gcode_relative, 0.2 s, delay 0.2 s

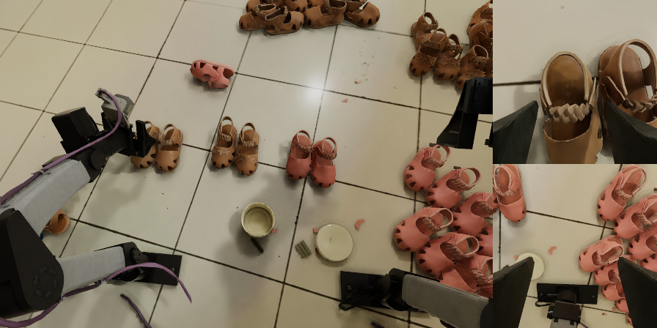R 277 -345 301, 48 3 -88, 2 -100 -2, 86. L 349 365 67, 76 -21 -62, -24 -97 3, 67. Camera 57 0 707, 34 8 -94, 9 -99 -5

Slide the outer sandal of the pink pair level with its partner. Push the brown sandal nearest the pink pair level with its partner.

T1 G91 G1 X-1.5 Y19.7 Z-21.7 A-0.4 B0.2 C-0.9 S86.6
T2 G91 G1 X-4.6 Y-15.5 Z16.2 A-1.5 B2.8 C0.3 S67.8
